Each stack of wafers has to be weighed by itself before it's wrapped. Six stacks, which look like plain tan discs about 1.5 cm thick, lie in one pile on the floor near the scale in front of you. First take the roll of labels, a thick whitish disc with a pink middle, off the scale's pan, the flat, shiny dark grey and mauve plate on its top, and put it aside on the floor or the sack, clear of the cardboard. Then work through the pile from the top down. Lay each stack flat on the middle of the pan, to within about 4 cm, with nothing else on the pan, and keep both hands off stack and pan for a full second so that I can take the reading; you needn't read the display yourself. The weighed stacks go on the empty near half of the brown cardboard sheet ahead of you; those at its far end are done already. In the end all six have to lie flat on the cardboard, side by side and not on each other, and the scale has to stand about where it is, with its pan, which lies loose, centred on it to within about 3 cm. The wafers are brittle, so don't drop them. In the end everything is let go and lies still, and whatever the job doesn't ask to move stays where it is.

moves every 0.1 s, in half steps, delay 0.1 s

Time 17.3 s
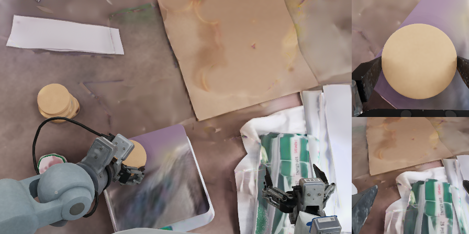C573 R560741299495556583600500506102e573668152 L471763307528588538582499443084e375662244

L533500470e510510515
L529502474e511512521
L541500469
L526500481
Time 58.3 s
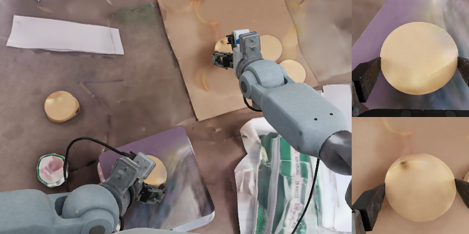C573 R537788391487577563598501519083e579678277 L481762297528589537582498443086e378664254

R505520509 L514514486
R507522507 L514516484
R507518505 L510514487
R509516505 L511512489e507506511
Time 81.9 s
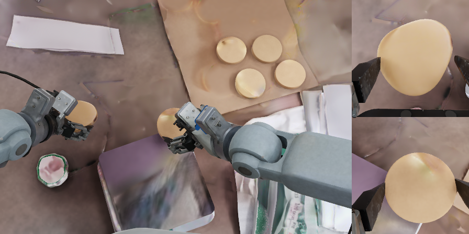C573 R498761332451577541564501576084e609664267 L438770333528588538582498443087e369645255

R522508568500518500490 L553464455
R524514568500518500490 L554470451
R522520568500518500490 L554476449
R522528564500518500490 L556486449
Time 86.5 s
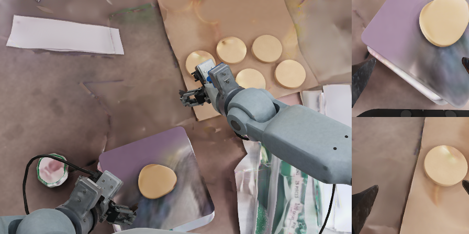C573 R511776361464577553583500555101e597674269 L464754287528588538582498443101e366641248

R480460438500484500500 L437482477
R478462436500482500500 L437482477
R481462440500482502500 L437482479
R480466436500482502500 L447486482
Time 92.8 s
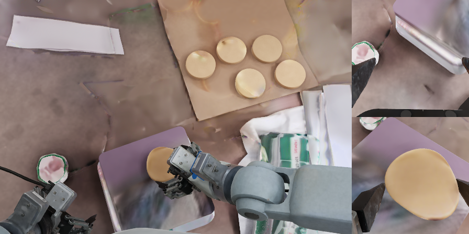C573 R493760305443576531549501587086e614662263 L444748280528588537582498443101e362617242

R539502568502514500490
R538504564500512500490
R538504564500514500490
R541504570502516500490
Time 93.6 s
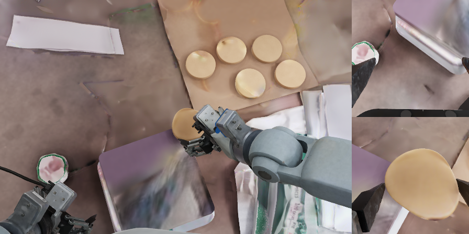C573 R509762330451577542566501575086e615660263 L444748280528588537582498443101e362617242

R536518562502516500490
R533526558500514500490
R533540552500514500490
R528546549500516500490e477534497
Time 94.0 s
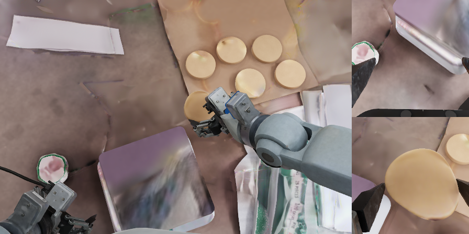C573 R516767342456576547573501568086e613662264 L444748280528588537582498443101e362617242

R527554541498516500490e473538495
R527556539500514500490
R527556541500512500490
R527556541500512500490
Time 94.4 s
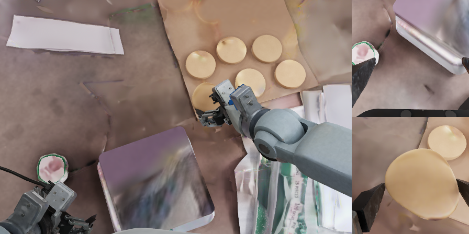C573 R520778350460576551579501561086e608668265 L444748280528588537582498443101e362617242

R525552537500510500490
R522546530500508498490
R519538524500506498490
R510520513
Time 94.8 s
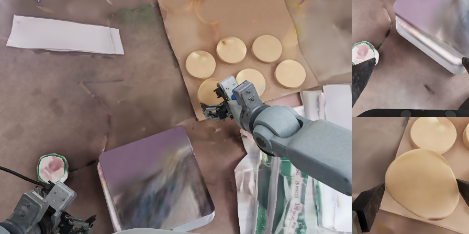C573 R524786357464576553583500556086e602672266 L444748280528588537582498443101e362617242

R507518507e487516494
R501520506e485518494
R502524504498502502490
R503520506
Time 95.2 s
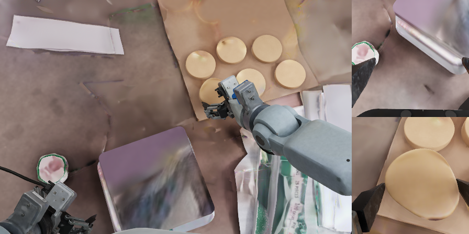C573 R525790358464577553583501556086e600675266 L444748280528588537582498443101e362617242

R503516506
R501514506
R500514504
R502512502500502500490
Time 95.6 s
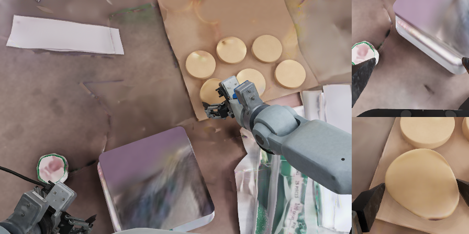C573 R526793359464577553583501555086e598676266 L444748280528588537582498443101e362617242

R500510500500502500516
R498506500500500500516
R498500502500500500513
hold
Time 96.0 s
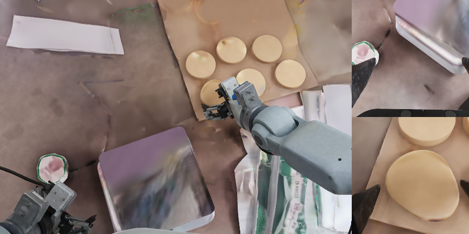C573 R526795359464577553584501555099e596677266 L444748280528588537582498443101e362617242

hold
hold
R502480498
R503458496
R507440489
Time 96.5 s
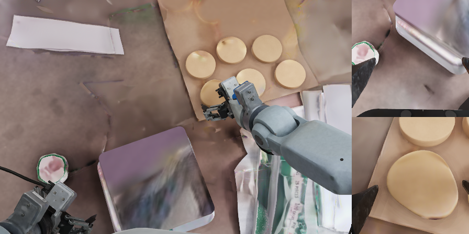C573 R526792358465577553584501555101e598675266 L444748280528588537582498443101e362617242

R508432481
R511432471
R512434468
R514438464e549476460
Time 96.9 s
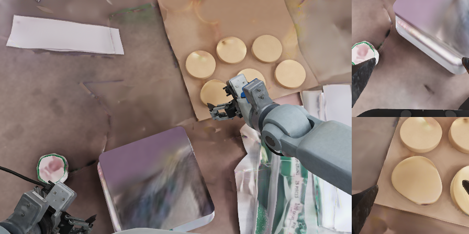C573 R530780354465577553584501554101e608670262 L444748280528588537582498443101e362617242

R516440464e547478458
R512450468
R509458475
R502476484
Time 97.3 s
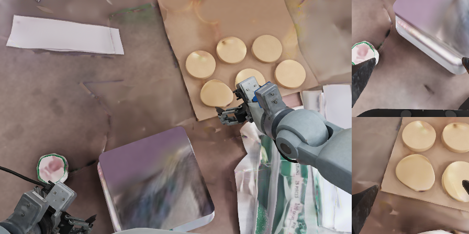C573 R534769348465577553584501554101e617665255 L444748280528588537582498443101e362617242

R499492494
hold
hold
hold
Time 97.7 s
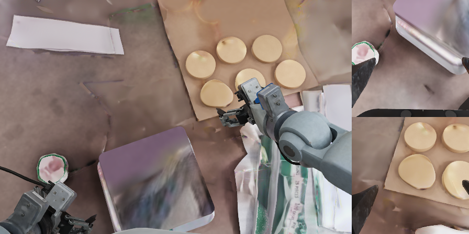C573 R534767347464577553584501555101e618664254 L444748280528588537582498443101e362617242

hold
hold
hold
hold
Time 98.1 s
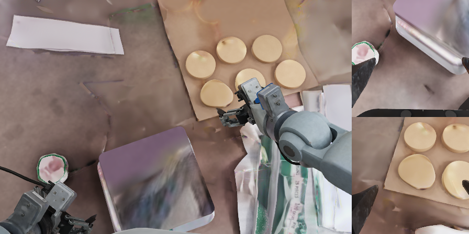C573 R534767347464577553584501555101e618664254 L444748280528588537582498443101e362617242

hold
hold
hold
hold
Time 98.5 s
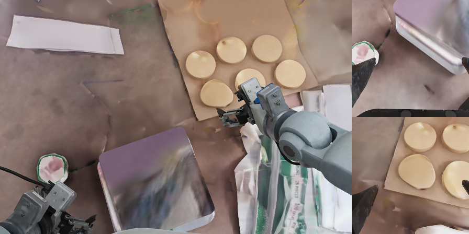C573 R534767347464577553584501555101e618664254 L444748280528588537582498443101e362617242

hold
hold
hold
hold
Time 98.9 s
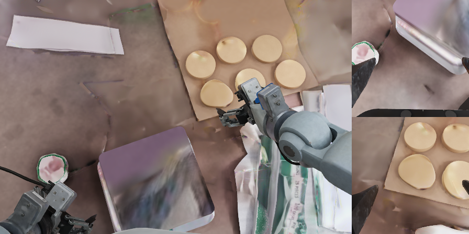C573 R534767347464577553584501555101e618664254 L444748280528588537582498443101e362617242

done
